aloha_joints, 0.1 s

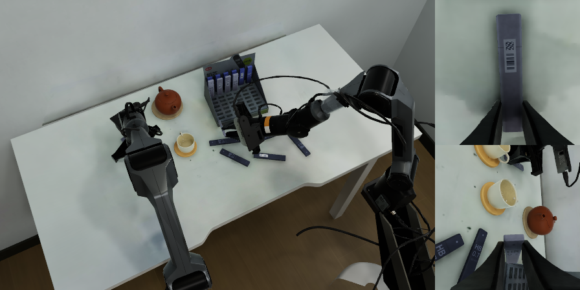R joints 47 111 -48 -14 -31 -65, 363 14 102, 59 63 -50, 61 7 79, 17. L joints 4 129 -92 3 46 -26, 470 272 13, 17 4 -98, 25 -97 0, 17. Camera -250 365 1123, 48 -25 -84, -46 -89 0
[0.077, 2.260, -1.599, 0.053, 0.809, -0.451, 0.17, 0.814, 1.945, -0.845, -0.237, -0.534, -1.138, 0.17]

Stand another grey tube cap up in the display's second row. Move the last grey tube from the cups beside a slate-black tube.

[0.077, 2.260, -1.599, 0.053, 0.809, -0.451, 0.09, 0.799, 1.933, -0.845, -0.210, -0.600, -1.075, 0.02]
